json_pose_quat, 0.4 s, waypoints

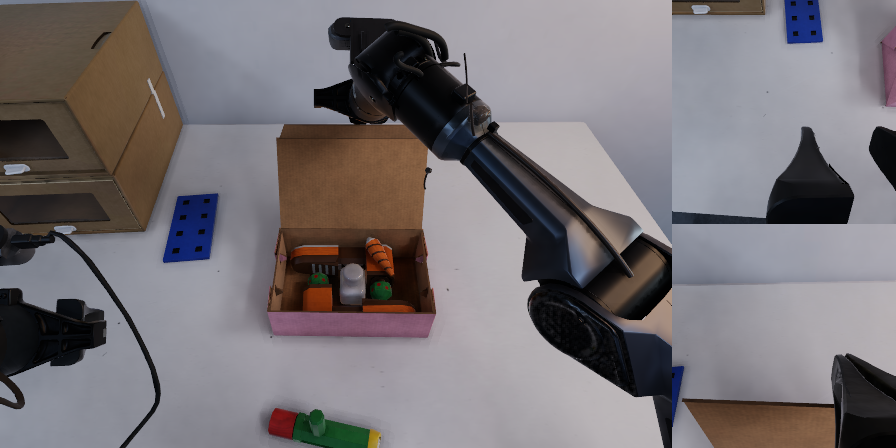R 519 -9 244, 74 6 -67, 3 -100 -5, 0. L 199 303 212, 57 3 -82, 3 -100 -1, 45. Camera 10 31 575, 65 1 -76, -1 -100 -1
{"right": {"position": [0.519, -0.009, 0.244], "rotation": [0.030, -0.915, -0.003, -0.402], "gripper": 0.000}, "left": {"position": [0.199, 0.303, 0.212], "rotation": [0.010, -0.954, -0.012, -0.301], "gripper": 0.045}}

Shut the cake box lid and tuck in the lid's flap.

{"right": {"position": [0.540, -0.012, 0.217], "rotation": [0.026, -0.915, 0.001, -0.402]}, "left": {"position": [0.199, 0.303, 0.211], "rotation": [0.010, -0.954, -0.012, -0.299], "gripper": 0.046}}
